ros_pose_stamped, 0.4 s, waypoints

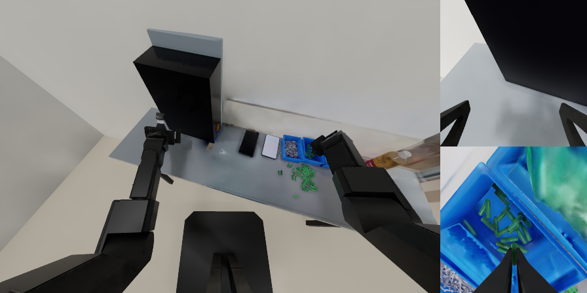R 545 -465 44, 20 -9 -98, -84 -53 -12, 5. L 608 288 146, 84 13 -53, 4 -98 -18, 99. Base. Camera 219 27 655, 51 0 -86, 0 -100 0
right_pose: {position: {x: 0.5446, y: -0.4648, z: 0.0444}, orientation: {x: -0.867, y: 0.486, z: -0.108, w: 0.009}}
right_gripper: {position: 0.0048}
left_pose: {position: {x: 0.6080, y: 0.2881, z: 0.1460}, orientation: {x: -0.873, y: 0.024, z: -0.479, w: 0.089}}
left_gripper: {position: 0.0991}
base: {forward: 0.0000, left: 0.0000, turn_left: 0.000}

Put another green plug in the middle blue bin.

right_pose: {position: {x: 0.5491, y: -0.4645, z: 0.0373}, orientation: {x: -0.867, y: 0.488, z: -0.105, w: 0.008}}
right_gripper: {position: 0.0000}
left_gripper: {position: 0.0989}
